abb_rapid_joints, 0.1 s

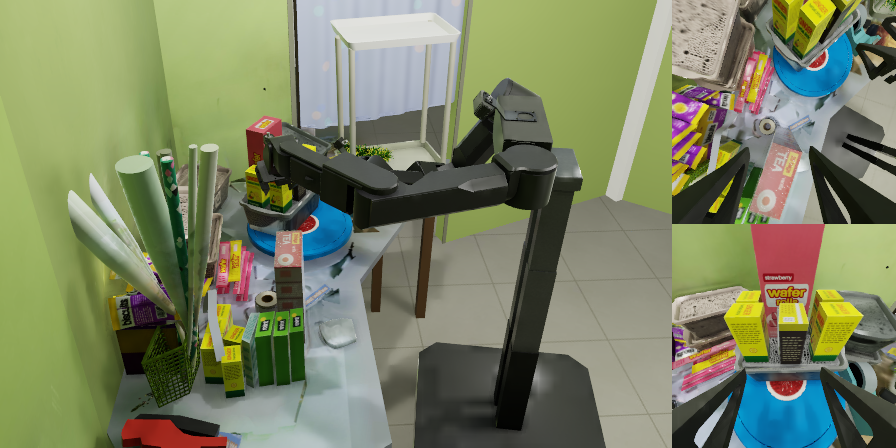R joints -28 13 40 -100 7 -56 61, 527 -164 239, 90 -28 -34, -30 -95 0, 79. L joints 92 -27 -89 60 93 -28 -69, 602 116 349, 20 -37 -91, -87 -50 2, 62. Camera 230 1564 1254, 12 -82 -56, -99 -15 0
T_ROB_R: MoveAbsJ [-27.6,12.6,40.4,-99.8,7.3,-56.1,61.2], vmax, fine, tool0;
T_ROB_R: g_MoveTo 79.2;
T_ROB_L: MoveAbsJ [92.0,-27.1,-88.7,59.8,92.8,-27.9,-68.5], vmax, fine, tool0;
T_ROB_L: g_MoveTo 62.0;

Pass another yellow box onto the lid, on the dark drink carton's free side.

Stop;
